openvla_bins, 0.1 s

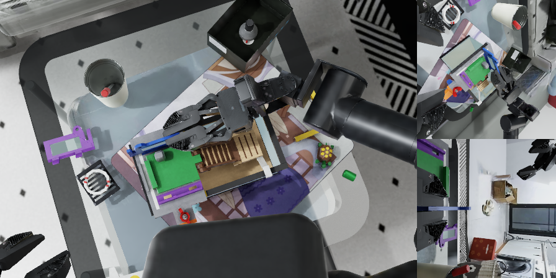R -74 -5 1031, -91 36 18, -33 -92 19, 6. L -265 182 890, 62 -46 63, 78 28 -56, 62. Camera 1174, 0 -21 -98

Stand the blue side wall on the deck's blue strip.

130 127 128 128 128 128 0 128 128 128 128 128 128 193
